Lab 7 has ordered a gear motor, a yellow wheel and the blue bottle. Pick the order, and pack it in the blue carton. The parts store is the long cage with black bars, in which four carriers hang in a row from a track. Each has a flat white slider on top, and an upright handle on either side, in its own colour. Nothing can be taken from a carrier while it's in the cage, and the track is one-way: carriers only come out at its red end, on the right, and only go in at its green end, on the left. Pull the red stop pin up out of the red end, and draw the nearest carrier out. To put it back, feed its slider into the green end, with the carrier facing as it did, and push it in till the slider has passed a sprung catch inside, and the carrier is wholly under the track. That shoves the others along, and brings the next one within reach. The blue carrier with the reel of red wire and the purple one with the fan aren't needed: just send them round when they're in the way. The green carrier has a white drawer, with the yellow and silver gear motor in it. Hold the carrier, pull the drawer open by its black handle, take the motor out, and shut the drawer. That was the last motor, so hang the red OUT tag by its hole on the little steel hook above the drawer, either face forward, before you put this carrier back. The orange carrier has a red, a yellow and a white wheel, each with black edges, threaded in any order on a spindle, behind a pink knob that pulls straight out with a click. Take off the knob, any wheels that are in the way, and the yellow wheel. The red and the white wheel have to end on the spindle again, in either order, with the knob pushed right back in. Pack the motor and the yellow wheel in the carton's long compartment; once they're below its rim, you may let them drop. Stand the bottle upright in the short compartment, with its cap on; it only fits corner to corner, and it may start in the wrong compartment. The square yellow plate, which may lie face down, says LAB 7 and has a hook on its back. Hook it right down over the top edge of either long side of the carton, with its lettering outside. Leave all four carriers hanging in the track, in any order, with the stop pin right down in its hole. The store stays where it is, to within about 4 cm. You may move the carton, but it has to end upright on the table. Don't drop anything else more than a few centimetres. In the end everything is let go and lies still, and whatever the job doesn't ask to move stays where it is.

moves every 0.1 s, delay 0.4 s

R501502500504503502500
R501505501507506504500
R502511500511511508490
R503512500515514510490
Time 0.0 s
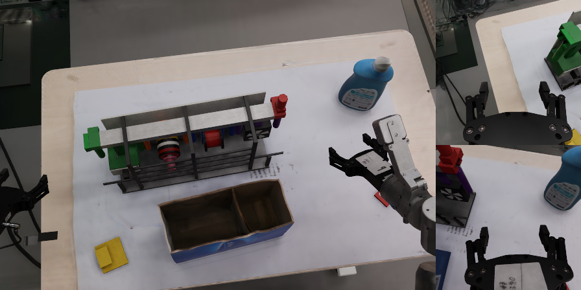C569 R567715330469558575593501538070e585704205 L410710312514555582599500483070e415701186

R503518498514516512488
R503518499515516512493
R504515502514517511500e469498484
R505514505512519510500e479498492
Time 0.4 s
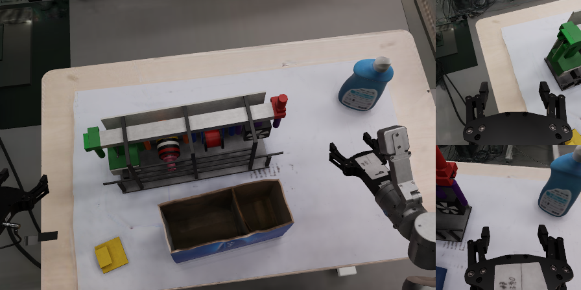C569 R568716331475541588597504525062e574707198 L410710312514555582599500483070e415701186

R503508513508520507500
R503503520504521506500
R505490528501522504500e478504531
R506487532497523503500e489505539
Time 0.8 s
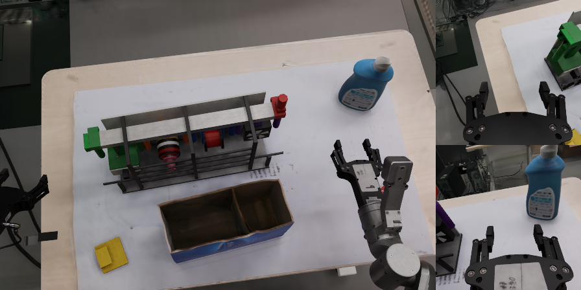C569 R572721333496518598599516501055e557708192 L410710312514555582599500483070e415701186

R504480536494521501500
R504478538492520501500
R506474539491520500500e496494569
R505474540490520499500e498486575
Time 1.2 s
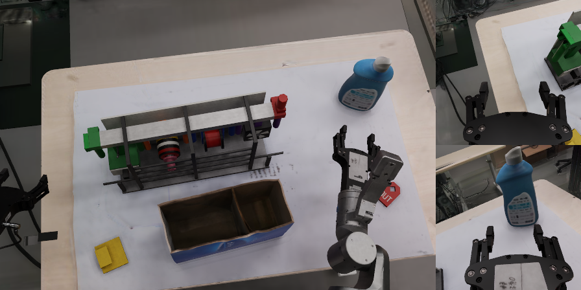C569 R577721342529519594592520467055e548708202 L410710312514555582599500483070e415701186

R506472541490520499500
R506472541490519500500
R505477533492515500500
R504482526494511500500
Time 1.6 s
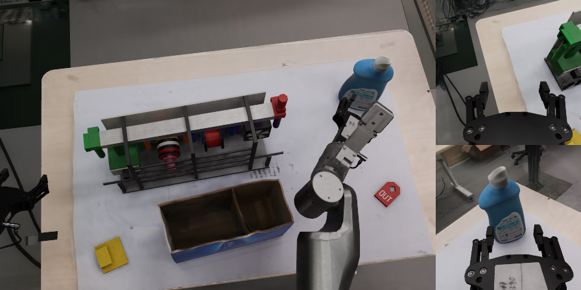C569 R580715355558533575577511437055e543705227 L410710312514555582599500483070e415701186

R502492513497506500500e506482526
R499496506e507495509
hold
hold
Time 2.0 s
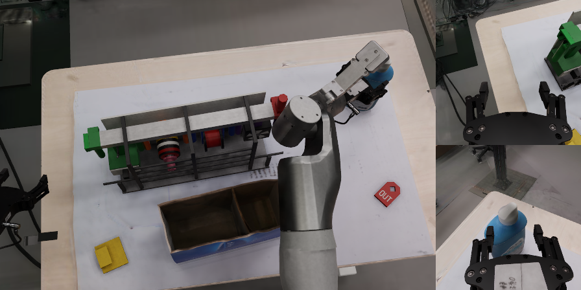C569 R583707368574540555560500420055e541695251 L410710312514555582599500483070e415701186

hold
hold
R506503504499501502500
R511506507498502503500
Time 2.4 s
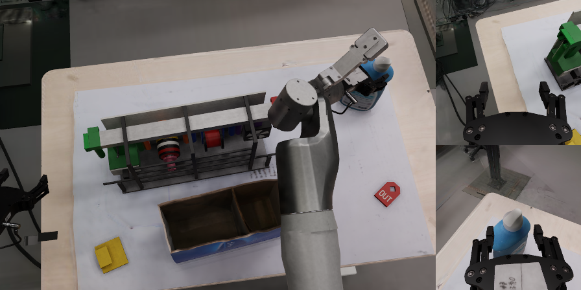C569 R583706369574540554559500419055e542691257 L410710312514555582599500483070e415701186

R513505507499503502500
R510504506
R508504505e512497506
R508504503e513498505
R506501502499500499500
R504502503499500500493
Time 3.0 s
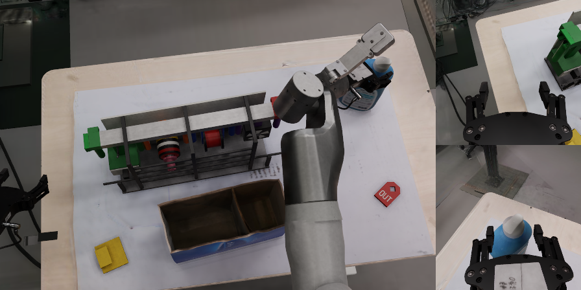C569 R586708372575543551557500417055e544689259 L410710312514555582599500483070e415701186

R504502504500500500493
R506503504500500500495
R505503502
R503501501
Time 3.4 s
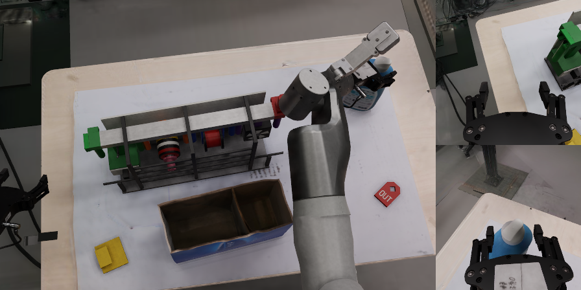C569 R588709373574544550556500417053e547688261 L410710312514555582599500483070e415701186

Re506499501
R500500500500501501460e505500501
R501498500500500499460
R500499501501500500465
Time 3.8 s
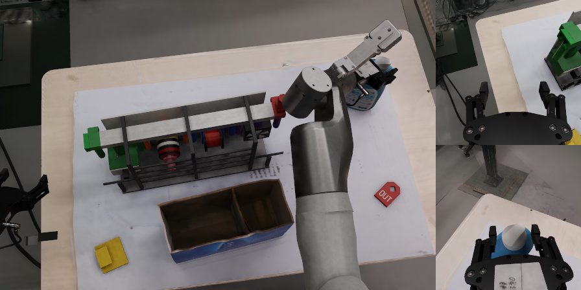C569 R590710374575543550556499417048e548687262 L410710312514555582599500483070e415701186

R500500501501500500470
R500500500500500500470
R500500500500500500470
hold
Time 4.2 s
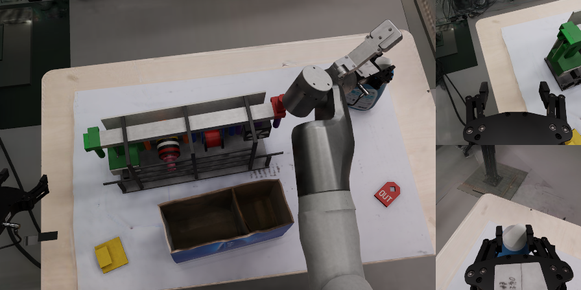C569 R590710374575544550556500417031e549687262 L410710312514555582599500483070e415701186

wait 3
R499488500
R499476500500499500490
R485463500503490501490
R473458498506482502490
R466462494508478503490
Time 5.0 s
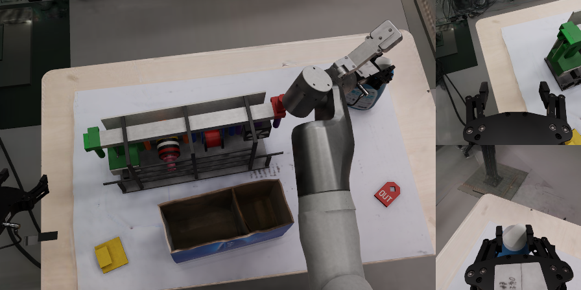C569 R590709374575544550556499417031e549688261 L410710312514555582599500483070e415701186

R466465493508477503490
R468465492507477502490e525517479
R468464492507477501490e530512484
R468463492508477500490
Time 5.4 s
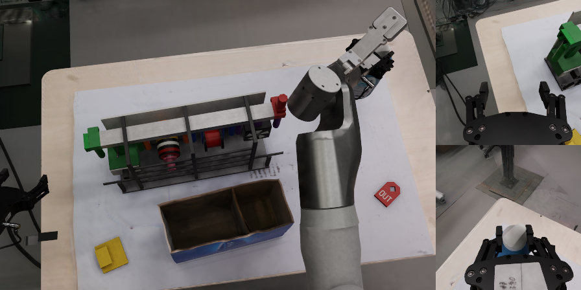C569 R580694374560543568573506432031e551693256 L410710312514555582599500483070e415701186

R466465491507477501490
R465467489506477500490
R465466488506477499490
R463469486505477498490e533495498
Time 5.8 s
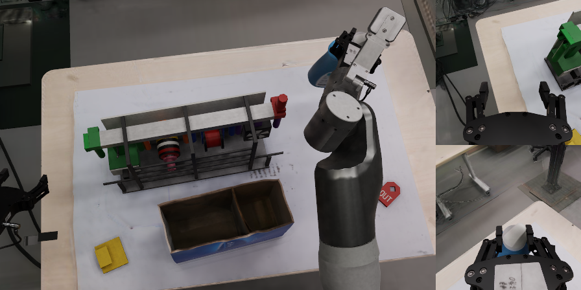C569 R566679371531536588591515462031e560699249 L410710312514555582599500483070e415701186

R462471485504477497490e535491501
R460473483504477495490
R459473481504477494490
R458476479503477493490
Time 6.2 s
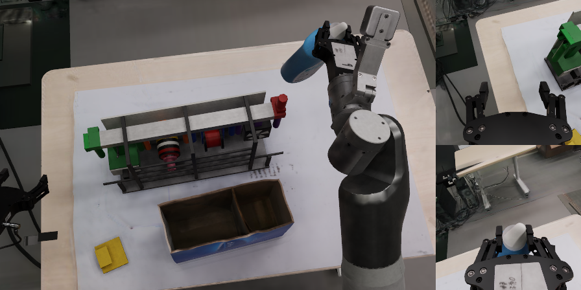C569 R550666366498530596598518497031e570699247 L410710312514555582599500483070e415701186

R458477478503478493490e535476510
R457480476502478492490e538471511
R459484475502478490490
R462487473502478490490
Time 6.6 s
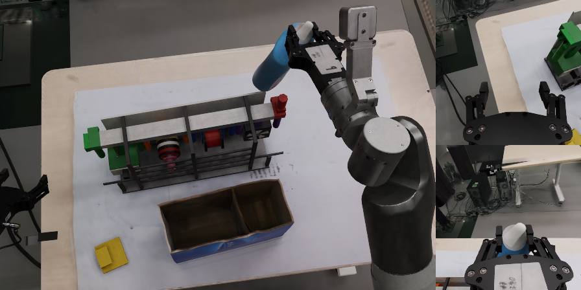C569 R532657357467527590594510532031e582693249 L410710312514555582599500483070e415701186

R463490472502478490490
R467494472502478490490e530459509
R470497472501478491490e528457508
R477504472501479490490
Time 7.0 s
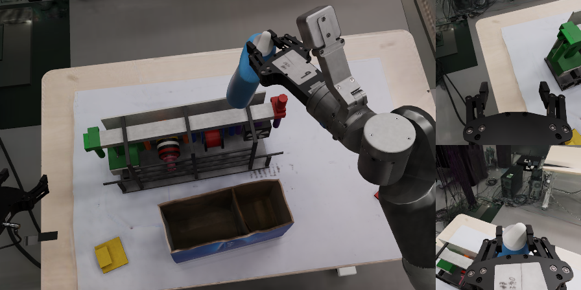C569 R514651346442530575579499562031e595682254 L410710312514555582599500483070e415701186

R477507470501478490490
R483512469500478490490
R488514468499478491490
R498516468498478493490
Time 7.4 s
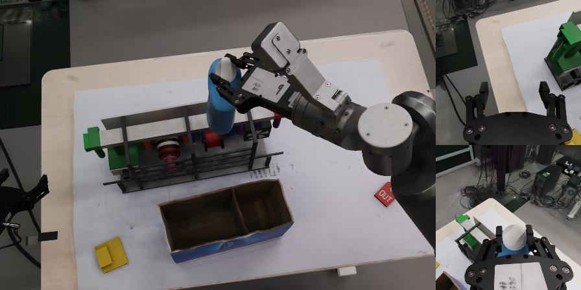C569 R501650332424538553553489584031e604668257 L410710312514555582599500483070e415701186

R505515469497478495490
R520515472496479497490
R530514473495479500490
R543514477492480502490
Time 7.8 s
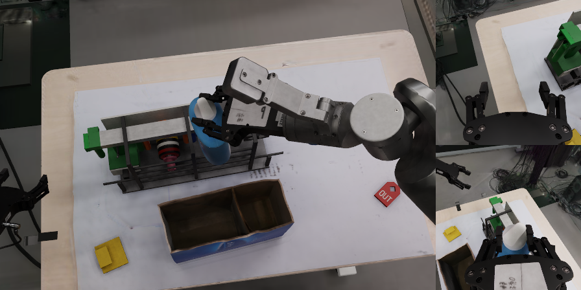C569 R495655317415548523519486597031e608658258 L410710312514555582599500483070e415701186

R550513478491480504490
R542511486492486503490
R531508490494491502490
R515503494497495501490
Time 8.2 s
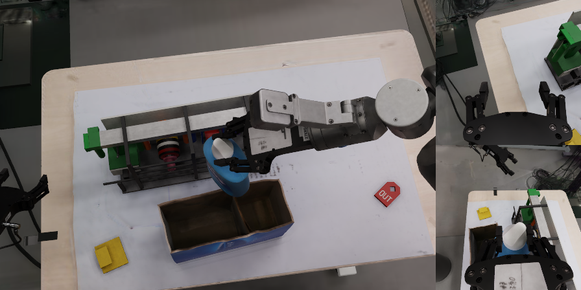C569 R506661303413548490484493598031e613653254 L410710312514555582599500483070e415701186

R509503501
hold
hold
hold
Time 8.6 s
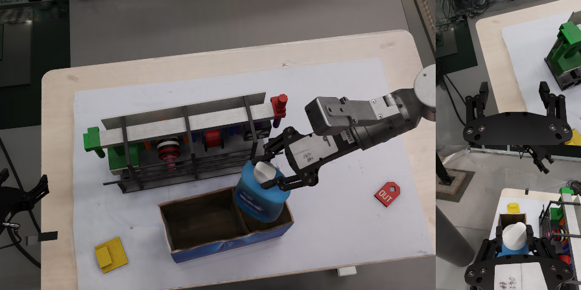C569 R520664299415544472469500595031e617649251 L410710312514555582599500483070e415701186

hold
R500509501
R499518501
R499529500
R499534500
R500537499
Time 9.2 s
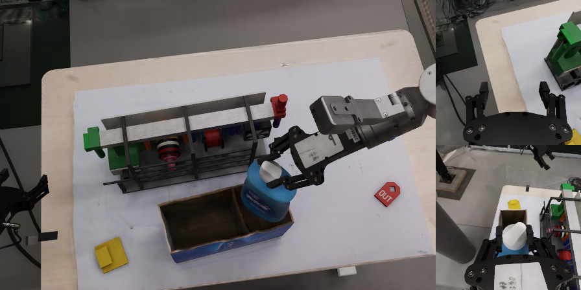C569 R520665299415544472469500595031e618647250 L410710312514555582599500483070e415701186

R500538499
R499530499e498502502
R499531499e498502503
R500533500
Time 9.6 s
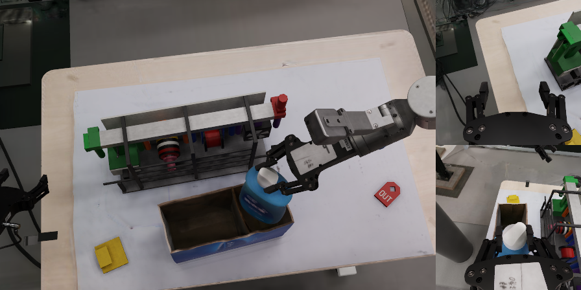C569 R520677300415544472469499595031e618649250 L410710312514555582599500483070e415701186

R500530499
R499528498
R499526500
R499524499
